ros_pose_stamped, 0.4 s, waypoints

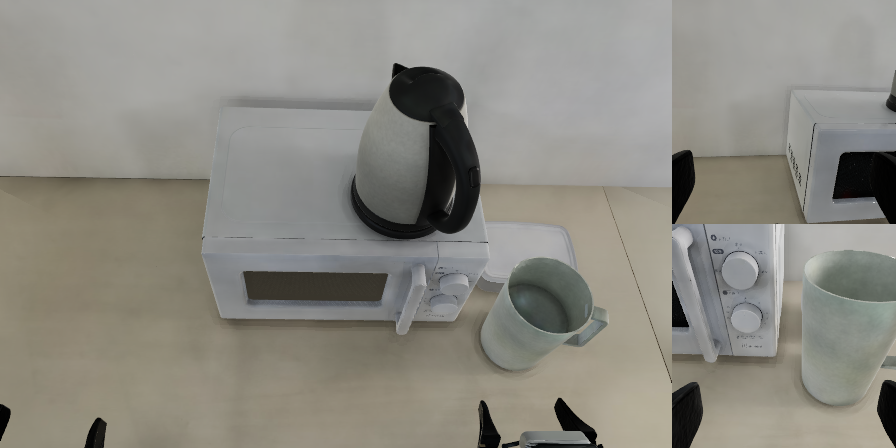R 195 -294 208, 93 2 -38, 2 -100 0, 99. L 147 271 353, 99 -14 -2, -14 -99 4, 99. Camera -2 -1 981, 54 -5 -84, -2 -100 4
right_pose: {position: {x: 0.1947, y: -0.2936, z: 0.2083}, orientation: {x: -0.830, y: -0.008, z: -0.558, w: 0.004}}
right_gripper: {position: 0.0994}
left_pose: {position: {x: 0.1474, y: 0.2715, z: 0.3534}, orientation: {x: 0.713, y: -0.034, z: 0.698, w: 0.062}}
left_gripper: {position: 0.0994}

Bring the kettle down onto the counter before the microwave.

right_pose: {position: {x: 0.2839, y: -0.2511, z: 0.3371}, orientation: {x: -0.840, y: -0.075, z: -0.533, w: 0.070}}
